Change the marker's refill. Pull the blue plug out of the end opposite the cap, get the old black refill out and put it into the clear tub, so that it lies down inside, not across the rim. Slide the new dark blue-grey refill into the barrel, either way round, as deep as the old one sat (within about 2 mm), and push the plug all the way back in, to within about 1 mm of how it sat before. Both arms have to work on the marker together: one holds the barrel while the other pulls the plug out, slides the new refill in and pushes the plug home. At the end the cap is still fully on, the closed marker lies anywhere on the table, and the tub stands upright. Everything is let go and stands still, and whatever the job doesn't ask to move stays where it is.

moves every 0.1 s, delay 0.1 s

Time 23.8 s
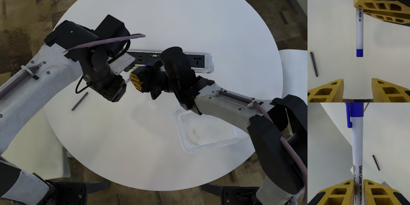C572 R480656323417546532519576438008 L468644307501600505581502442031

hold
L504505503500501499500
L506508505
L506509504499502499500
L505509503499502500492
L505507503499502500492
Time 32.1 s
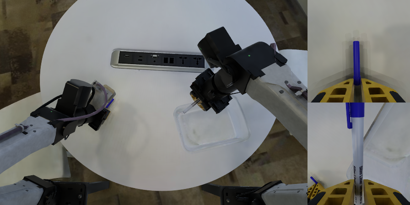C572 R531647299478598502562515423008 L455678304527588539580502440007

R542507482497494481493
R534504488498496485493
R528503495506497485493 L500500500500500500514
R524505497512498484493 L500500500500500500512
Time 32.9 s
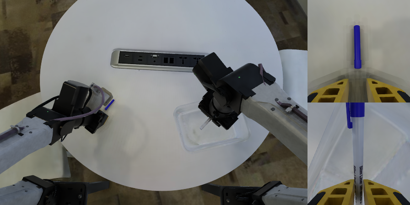C572 R542656291509599506570498428008 L451678300525591534580500440020

R514499506516504485493 L475473513507501498500
R514497507516504486493 L473478509506503499505
R512497507517503486493 L472480507505503499505
R511497506516503487493 L472479509506503499500
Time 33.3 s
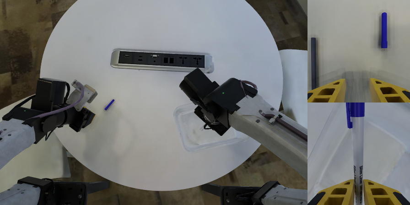C572 R543660291523596518569497428008 L440674301525590536582500443027

R511495506514503488493 L478480509506504499506
R511494507513503490493 L482480509506504499506
R509494507511502491493 L486479511507504499500
R509495506510502492493 L488479511507503499500
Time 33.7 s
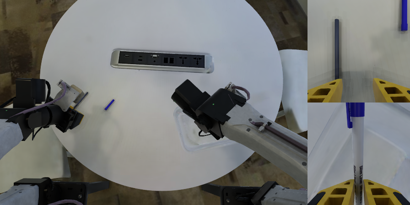C572 R544661291532591527569498427008 L432673300526590535582499443034

R508495506508502492493 L490480511506502499500
R508496505507502493493 L491481510506502499500
R507497504507501493493 L492481511506502499500
R507497504507501493493 L492482510506501499500
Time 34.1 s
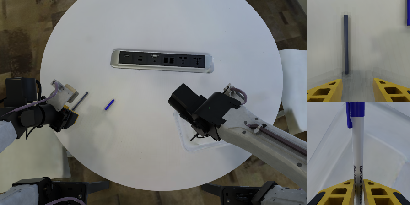C572 R545661292536588531568498427008 L428672300527590536581499442034

R507497504506501494493 L493482511506501500500
R507497505510501490493 L496483510505501500500
R507497505514501486493 L498483510505501500500
R507497505513501487493 L498483510505500500500
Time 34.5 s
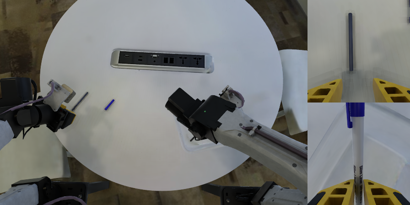C572 R544662292540585535569498427008 L427672301527589536581499441034

R509494506510502491493 L498484510505500500500
R508492507508502495493 L498484509504500499500
R508493506506502496493 L499487508504500499500
R507493505505501496493 L500492505
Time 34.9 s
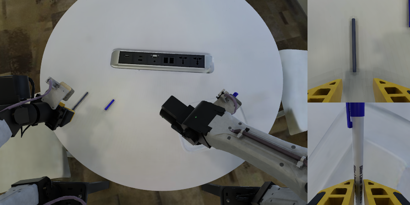C572 R545662292545580540568498427008 L426669302528588538581500441034

R507494505505501496493 L501497502
R506495504504501496493 L500498501
R504496503503501497493
R502498502
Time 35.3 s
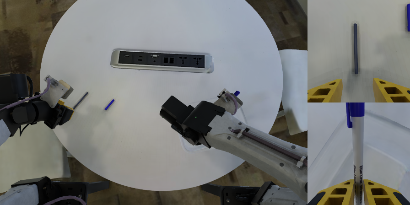C572 R546661293547577543568499426008 L427668303528587539581501441034

hold
hold
hold
hold
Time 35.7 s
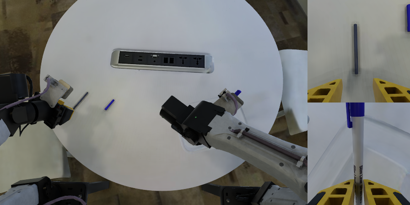C572 R546661293548576544567500426008 L426668303528587540581501441034

R501496500497499502493 L504513506
R502492501496499503493 L507523512500500501500
R501491501496499504493 L507526508
R500487504496499506493 L507531498494499501494
R498482506497499508493 L505532496494498501494
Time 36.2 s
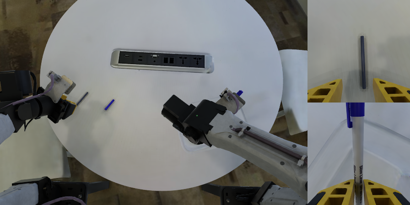C572 R548661293550577541567496426008 L428669309528585544580504440033

R497478508497499510493 L504534492493498501495
R496476508497498511493 L503533487492498501500
R495481507498498510493 L502526487493498501500
R495482506498498509493 L502521487494499501500
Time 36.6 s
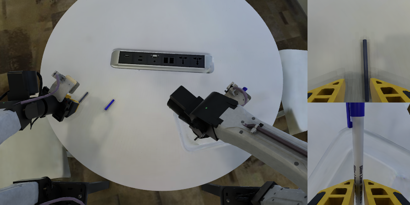C572 R550657294547580537567495426008 L428674311528585544580504440027

R495482506498498508493 L502519487494499501500
R496481507499499509493 L502519487494499501500
R495480507500499509493 L502518487494499501500
R496480506500499509493 L502518487494499501500
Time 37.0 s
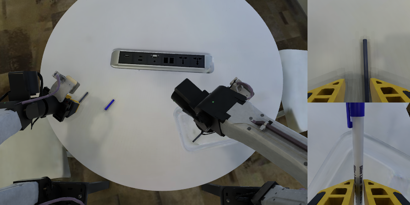C572 R550655294545583534567494426008 L429675311528585544580504440027

R496481506500498509493 L501514489495499501500
R496482506500498509493 L500508495
R495484505501498508493 L500503498
R494486505501498507493
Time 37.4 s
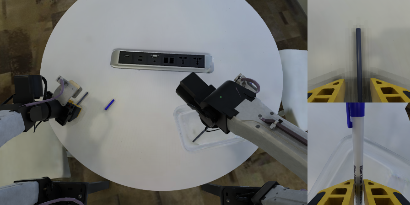C572 R551652295542585532567494426008 L429679308527588540581502441027

R494488504502499506493
R494488505502499506493
R494488505502499506493
R494488505502499506493
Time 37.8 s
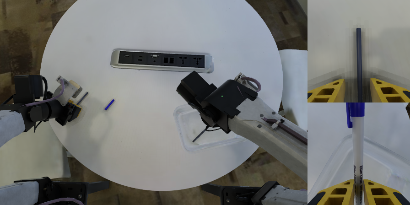C572 R551652295541586531568495426008 L429679308527588540581502441027

R496490503502499505493
R498494502501500503493
R499497501
hold
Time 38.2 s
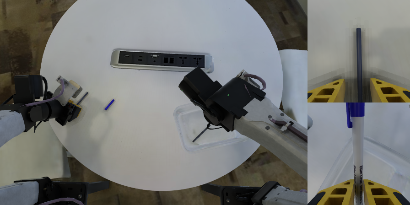C572 R549649296537587533568499427008 L429679308527588540581502441027

hold
hold
hold
R487495505501499507493 L500501499500500500473
R473490510501498515493 L500501499500500500473
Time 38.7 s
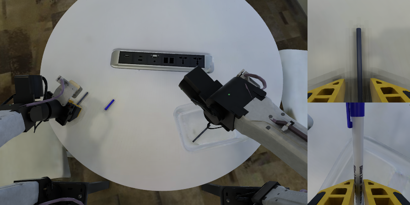C572 R549649296536587533568500427008 L429679308527588540581502441017

R475492508500498514493 L500501499499500500493
R471492509500497517493 L502488498497500501500
R466492510499496519493 L505475497495500503500
R471493509499497516493 L503474503498500503500
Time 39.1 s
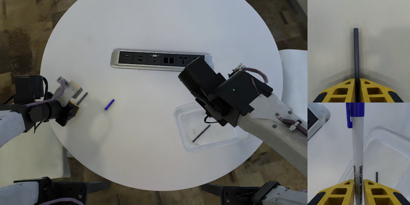C572 R541645300521591535568512428008 L430679305527589536580500441004

R468493509498496517493 L507466512502499505497
R464494510498496519493 L513460513502499506497
R470496508498496515493 L512462516504499504497
R467500508497496516493 L513460517505497504497
